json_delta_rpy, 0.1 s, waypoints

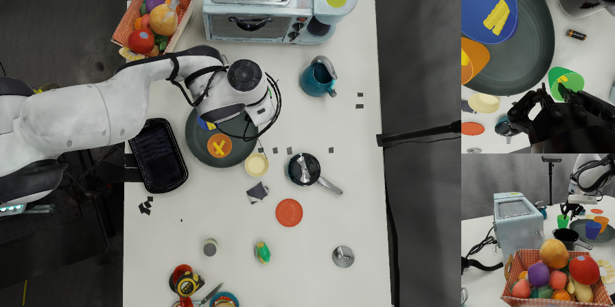R 816 -1 68, 19 1 -98, 60 79 13, 37. Camera 657 -183 938, 3 7 -100, 95 -32 0

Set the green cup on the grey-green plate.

{"arm": {"position": {"x": 0.3, "y": 0.3, "z": 0.0}, "rotation": {"roll": -0.4, "pitch": 0.0, "yaw": 0.5}, "grip": 0.00}}
